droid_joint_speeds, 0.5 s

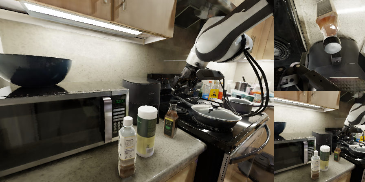R joints -4 2 0 -124 0 152 0, 646 -49 258, 42 -4 -91, 7 100 -1, 88. Camera 261 423 386, 85 -48 -21, -48 -88 5

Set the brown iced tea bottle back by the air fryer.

[0.02, 0.19, 0.01, 0.04, -0.02, 0.15, 0.04, 0.01]
